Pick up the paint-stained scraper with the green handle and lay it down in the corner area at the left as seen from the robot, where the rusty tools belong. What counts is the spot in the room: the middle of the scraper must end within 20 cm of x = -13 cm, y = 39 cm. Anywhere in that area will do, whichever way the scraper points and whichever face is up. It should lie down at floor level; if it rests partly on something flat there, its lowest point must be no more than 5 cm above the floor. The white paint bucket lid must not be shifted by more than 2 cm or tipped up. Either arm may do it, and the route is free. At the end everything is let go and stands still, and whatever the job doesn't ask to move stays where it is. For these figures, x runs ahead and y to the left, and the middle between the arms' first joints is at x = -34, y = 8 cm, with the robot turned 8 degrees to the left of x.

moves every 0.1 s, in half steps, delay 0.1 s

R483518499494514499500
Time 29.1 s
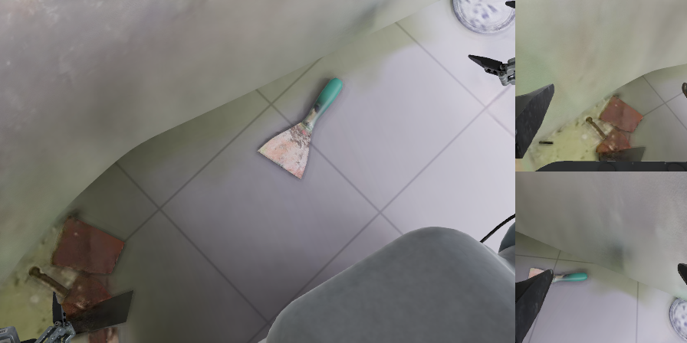C579 R582765356434560546558500582101e637722230 L415764257477561576596503527101e496722136

R466538497487528499500
R451542491483530499500
R452534493483530499500e473524487
R456528495485532500494e540454510
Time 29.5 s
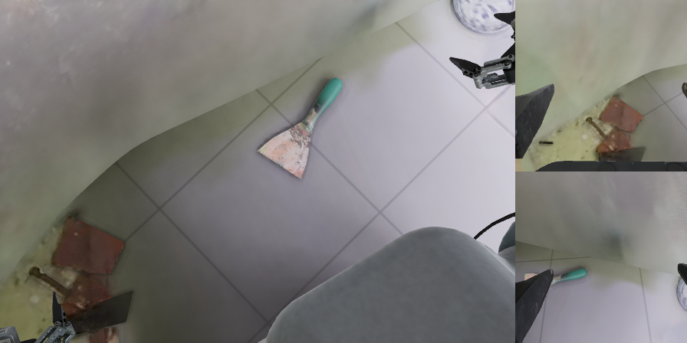C579 R578773356446566552573506568101e634725228 L415764257477561576596503527101e496722136

R458530491485532500494
R466542484481532493493e581414558
R463542480480530495500e555450567
R463536485482530496495
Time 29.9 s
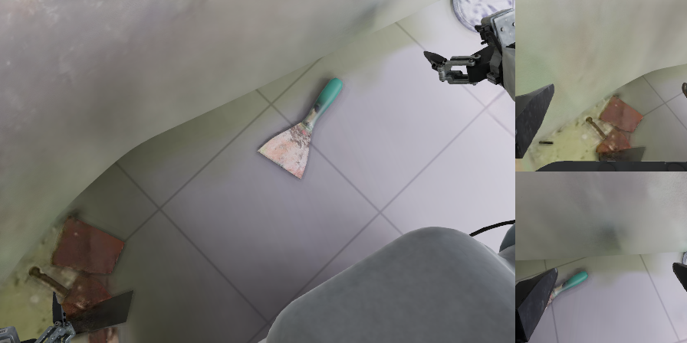C579 R572778356460572557588512546095e643716234 L415764257477561576596503527101e496722136

R464532488482530496500
R460526495483530499500e489546561
R462524496485530500500e477556560
R464526496485532500495
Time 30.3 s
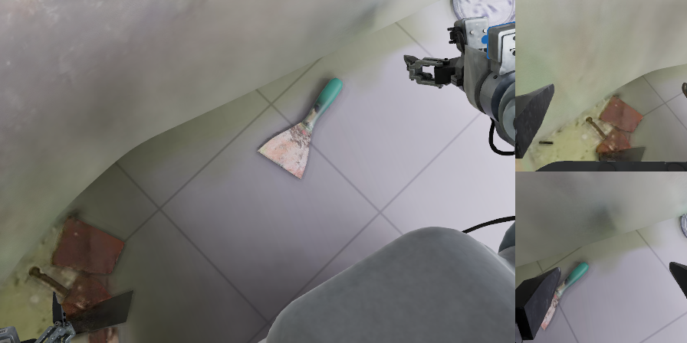C579 R567785354476580554597514522091e643721246 L415764257477561576596503527101e496722136

R462526496485532500495
R461526499485532500495e454562569
R462528500483534499500e462546582
R470530499484532497500
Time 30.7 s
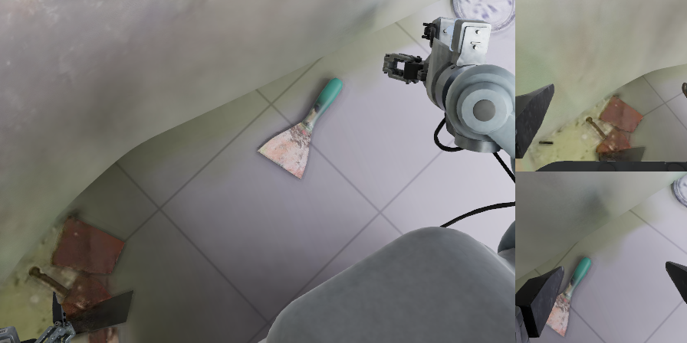C579 R561791353490587549599513496086e633735256 L415764257477561576596503527101e496722136

R465532499483532499500
R462536496483534499495e455530583
R461534499483534499495e529436684
R468536498485532495494
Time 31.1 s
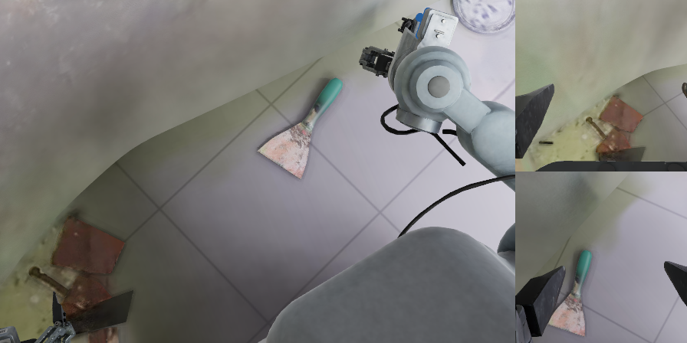C579 R553798352501592538595511470083e623742273 L415764257477561576596503527101e496722136

R481536507486532491500
R472544503486528493495
R463548503486528493500e439460611
R459552503492516494500e441488574
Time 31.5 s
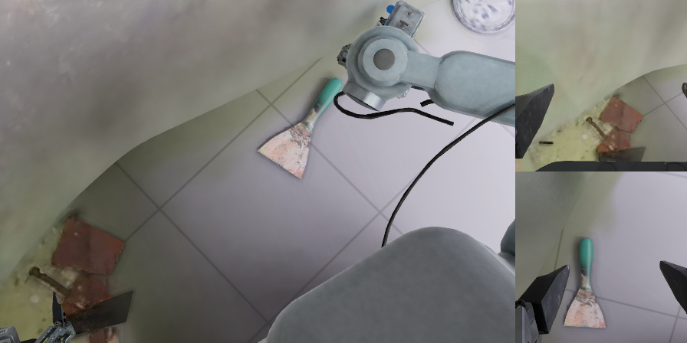C579 R546806351511596525585504448077e624726307 L415764257477561576596503527101e496722136

R457552506
R452556493500500500495
R452556493
R453556498500500500494e448522517
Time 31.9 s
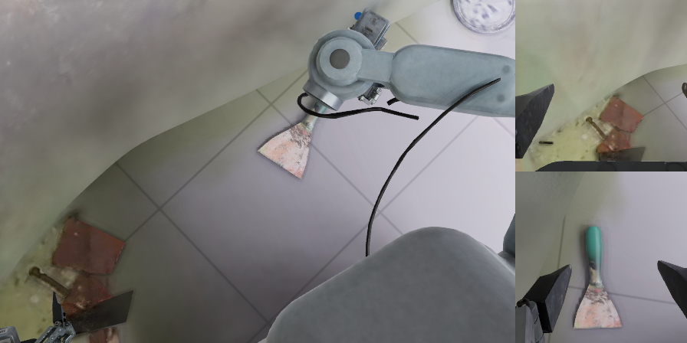C579 R537816351513596523583502444073e613728315 L415764257477561576596503527101e496722136

R453556496e445518518
R459550498
R464544496
R470536497
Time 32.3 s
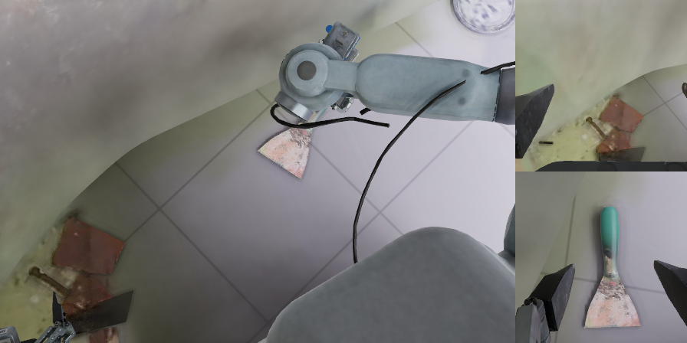C579 R528826350513596523583502444069e604733317 L415764257477561576596503527101e496722136

R485520500e476500513
R487516500e480494515
R487514505
R485518500
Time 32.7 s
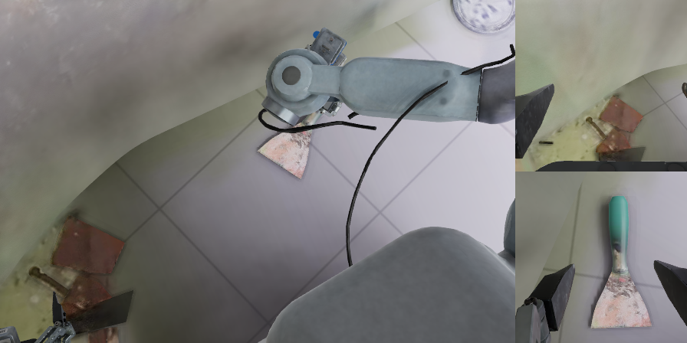C579 R524830350513596523583502444069e599734318 L415764257477561576596503527101e496722136

R486514498
R491512500
R491510500e486494511
R491510500e485494513
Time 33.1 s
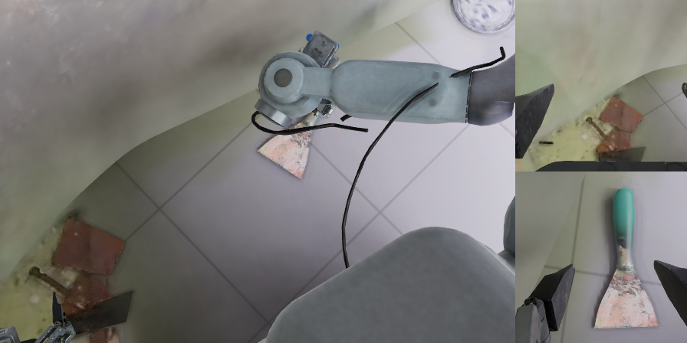C579 R522833349514596523583502444069e596735318 L415764257477561576596503527101e496722136

R491508500
R492510498
R492506498
R496502500
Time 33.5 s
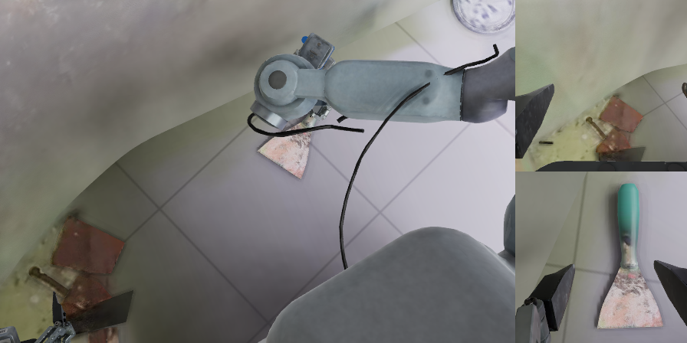C579 R520835349514596523583502444069e594735319 L415764257477561576596503527101e496722136

R498500499
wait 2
R509520500
R519536498
R531554495
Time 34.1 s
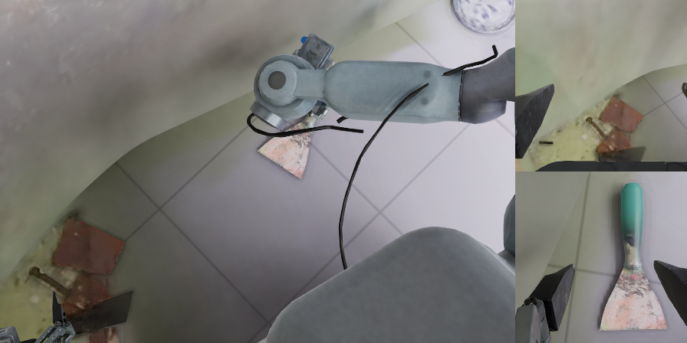C579 R520837350513596524583503444069e594735319 L415764257477561576596503527101e496722136

R536558495499502497500
R537562497
R530562497
R524556500
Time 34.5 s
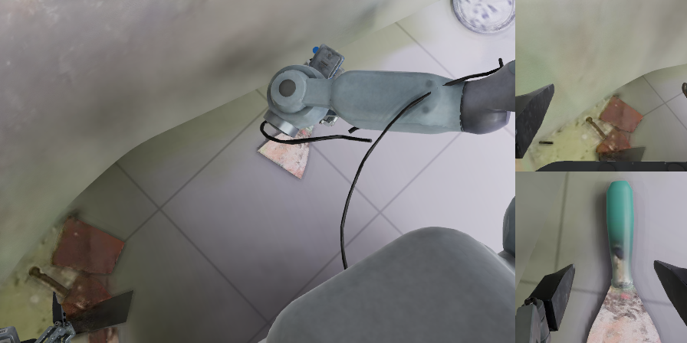C579 R526848349514596524583502444069e595738316 L415764257477561576596503527101e496722136

R519552502
R512540503
R510530502
R504516502498500499460
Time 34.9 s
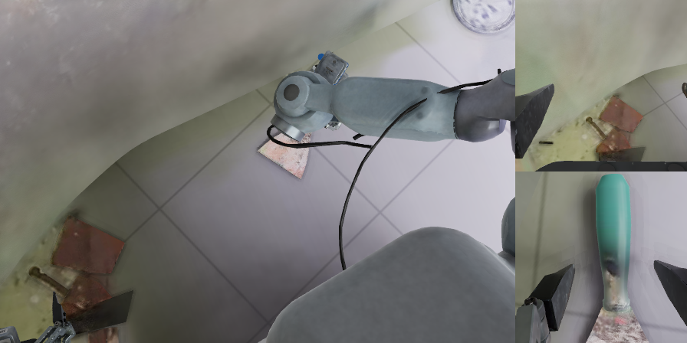C579 R529857350514596524583502444069e594740313 L415764257477561576596503527101e496722136

R503506499498500499460e499508488
R501502498500500500460e502508490
R501502498500502500460
R499500497500502500471
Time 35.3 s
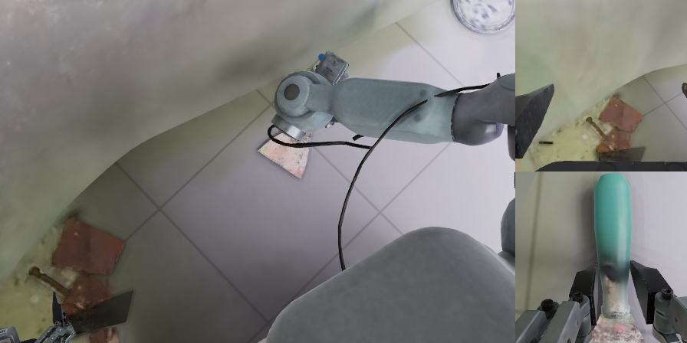C579 R529858350515596523583501444028e593742312 L415764257477561576596503527101e496722136

R498500499500500500473
R500500500500500500473
R500500500500500500473
R501488494
R500474487
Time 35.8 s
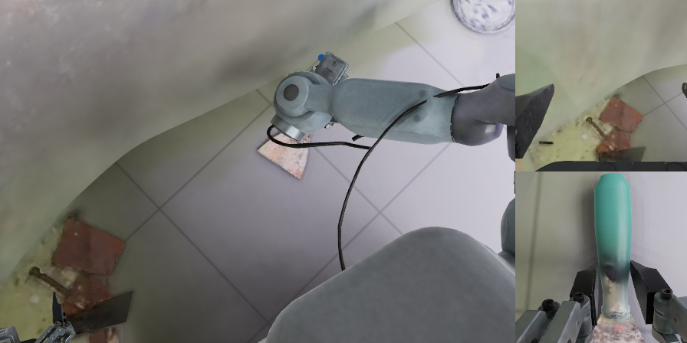C579 R529858350515596523582501443027e593741312 L415764257477561576596503527101e496722136

R500458482
R499450479
R498450477
R498450477
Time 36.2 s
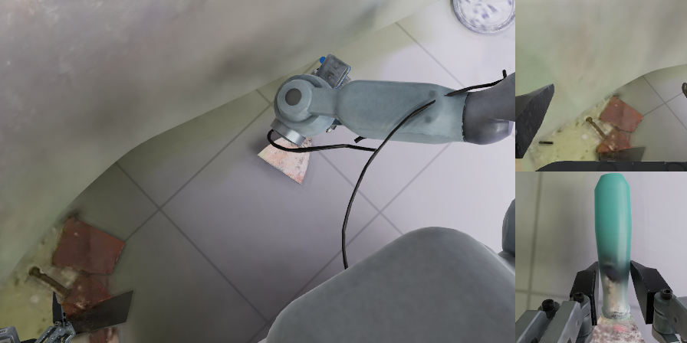C579 R529850346515596523582501443027e597740313 L415764257477561576596503527101e496722136

R497470488
R496488498e507502494
R500496504e503504493
hold
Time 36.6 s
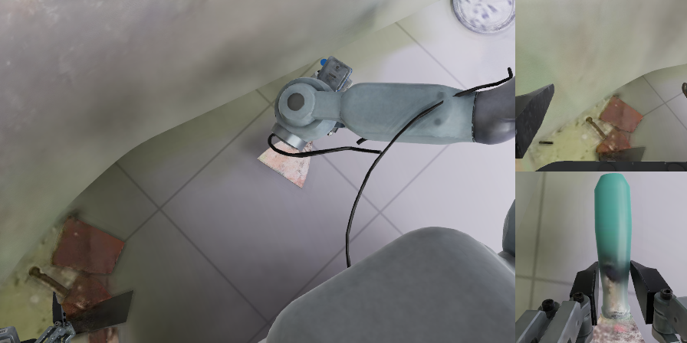C579 R529845344515596523582501443027e599738313 L415764257477561576596503527101e496722136

hold
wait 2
R481498480500498500490
R462494458500496500490
R447494442499484502490
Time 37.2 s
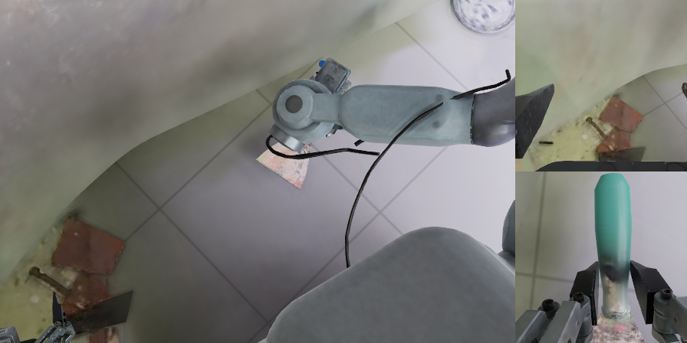C579 R527845342515596523583501444027e598739312 L415764257477561576596503527101e496722136

R448494445499474502490
R452494447500470500490
R451492444500468500490
R449494443500464500490
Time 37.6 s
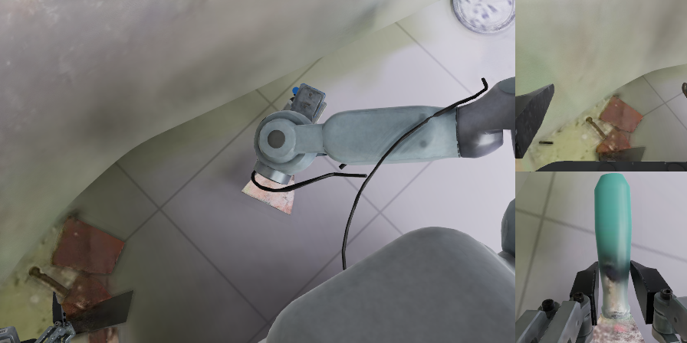C579 R517844331510596525591501459027e593741312 L415764257477561576596503527101e496722136

R451494444500462500490
R452496447500460500490
R456496448500460500490
R457496451500462500490
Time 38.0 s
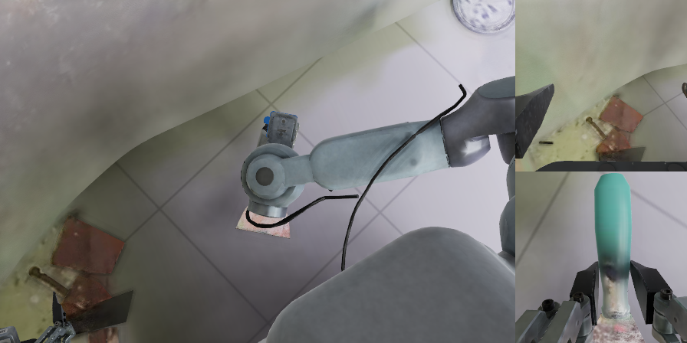C579 R507843320503596527599501485027e589742313 L415764257477561576596503527101e496722136

R457496451500462500490
R456498453500460500490
R456498453500460500490
R458500454500462500490
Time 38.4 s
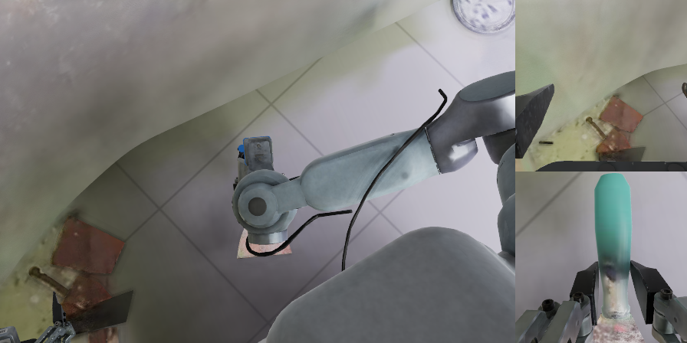C579 R498842311496596527599501512027e583743313 L415764257477561576596503527101e496722136

R456500453499462502490
R458500454500462500490
R458500454500462500490
R455502450500462500490
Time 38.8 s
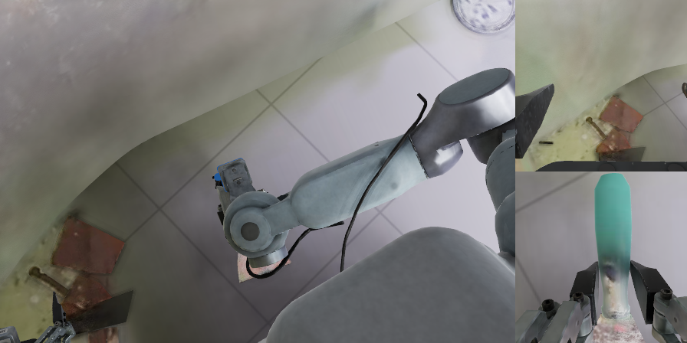C579 R489842301488596524592502539027e577743314 L415764257477561576596503527101e496722136

R458504454500462500490
R455504450500462500490
R454502452503462499490
R451504448502464501490
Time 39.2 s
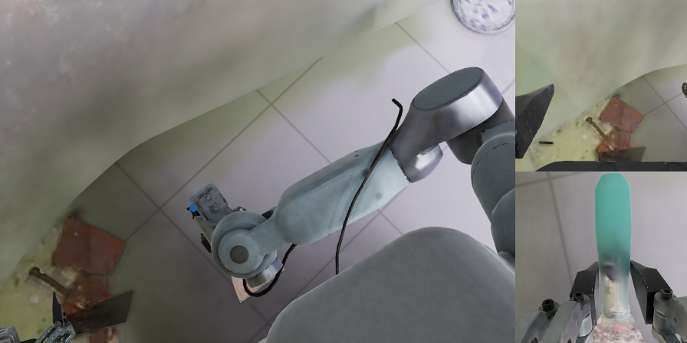C579 R480842290482596520578502562027e570743314 L415764257477561576596503527101e496722136

R453506449500468500490e463512480
R456514453501474498490e463518470
R457522449500478500490
R476516471500488500490
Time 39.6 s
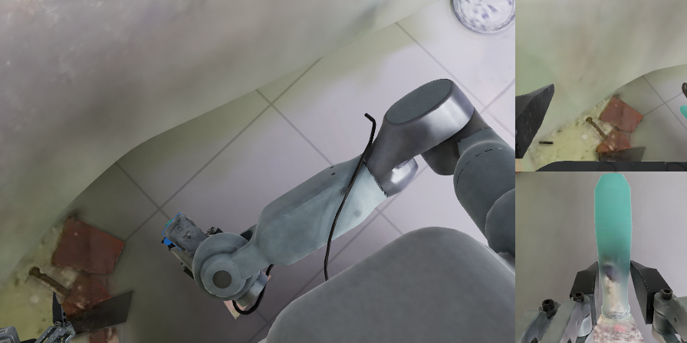C579 R470843280477596516563502578027e561745311 L415764257477561576596503527101e496722136

R487526481
R484534482
R483536474
R494524489e496516471
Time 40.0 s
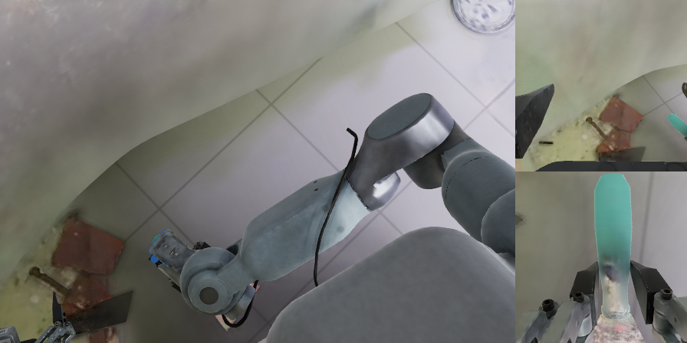C579 R465848275477596515560502580027e556747306 L415764257477561576596503527101e496722136

R499522497e504516473
R498524495
R498524495
R497520496
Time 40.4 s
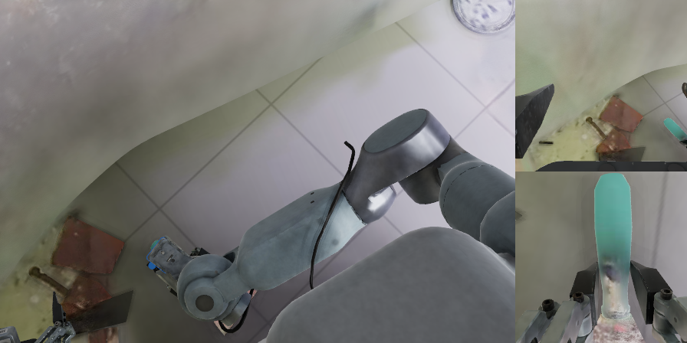C579 R464852273477596515560502580027e555750302 L415764257477561576596503527101e496722136

R499516497
R499514497
R501514498e504510482
R499514497e505512480
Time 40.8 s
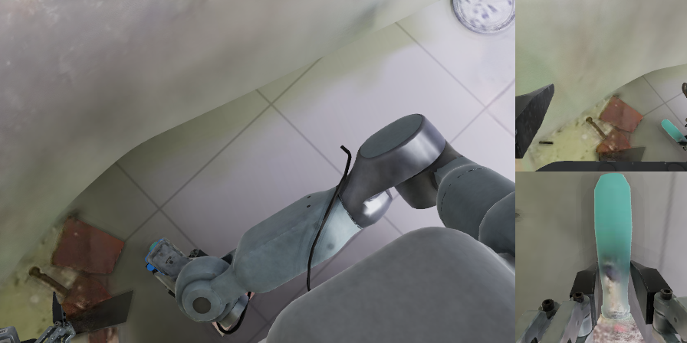C579 R463855273477596515560502580027e554750300 L415764257477561576596503527101e496722136

R501516494
R499508497
R502504501
hold
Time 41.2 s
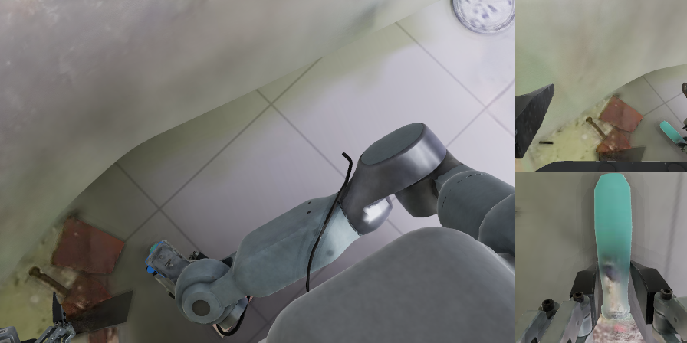C579 R463857272477596515560502580027e554752298 L415764257477561576596503527101e496722136

hold
hold
R501502503500500500532
R501502503500500500532
R502502501500500500528
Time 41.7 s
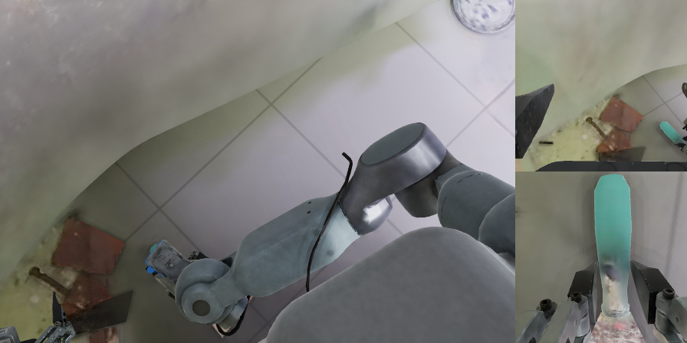C579 R463857272477596515560502580039e554752298 L415764257477561576596503527101e496722136

R502500501500500500510
hold
hold
hold
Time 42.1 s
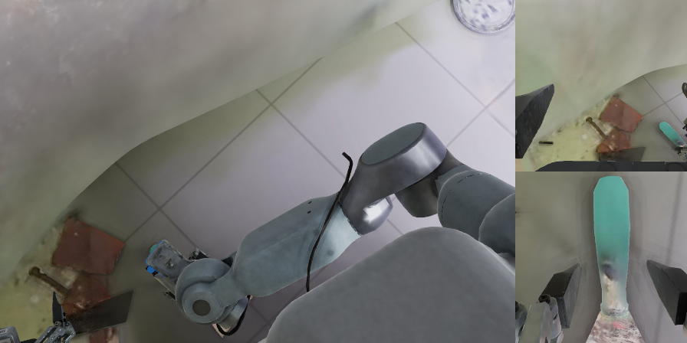C579 R463857272477596515560502580058e555752298 L415764257477561576596503527101e496722136

hold
R504482497
R506464496
R508446493
R508436493
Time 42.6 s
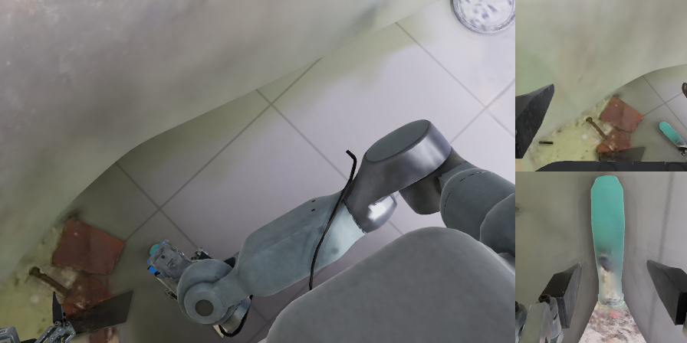C579 R464853272478596515560501580058e556752299 L415764257477561576596503527101e496722136

R513434495e531502505
R516436499e533502504
R522440501
R523440502
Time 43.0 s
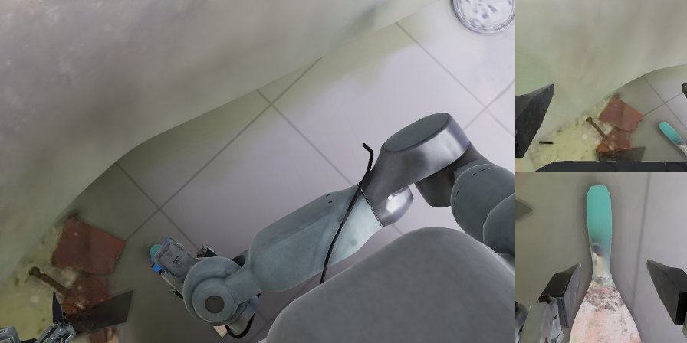C579 R468841272477596516560501580058e562751302 L415764257477561576596503527101e496722136

R523444507
R523446508
R513466506
R502486501
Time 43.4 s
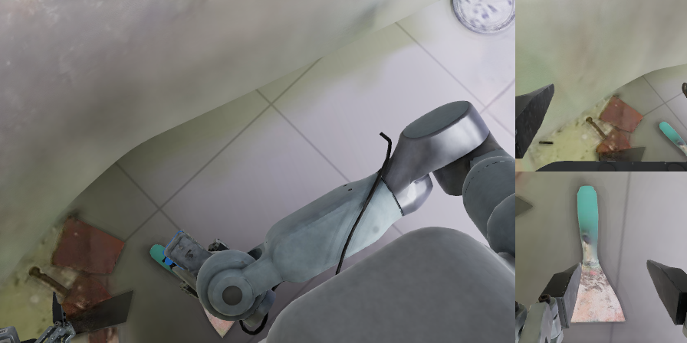C579 R473831274477596515560502580058e568750305 L415764257477561576596503527101e496722136

hold
hold
hold
hold
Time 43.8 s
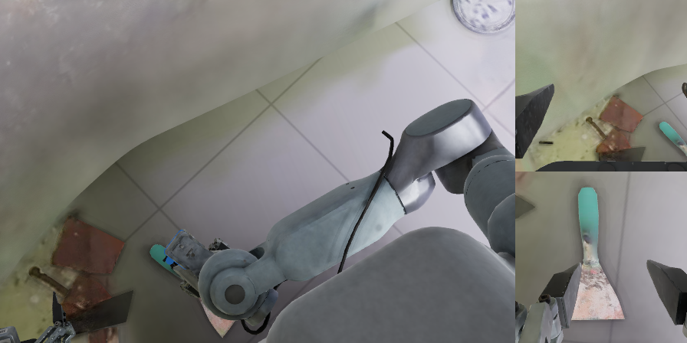C579 R473830274477596515560502580058e568749305 L415764257477561576596503527101e496722136

hold
hold
hold
hold
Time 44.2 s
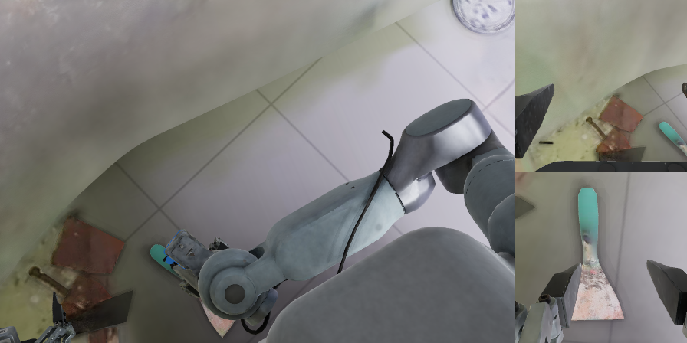C579 R473830274477596515560502580058e568749305 L415764257477561576596503527101e496722136

hold
hold
hold
hold
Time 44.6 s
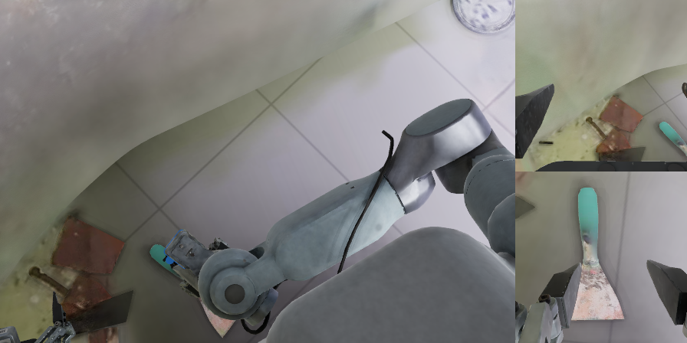C579 R473830274477596515560502580058e568749305 L415764257477561576596503527101e496722136

done
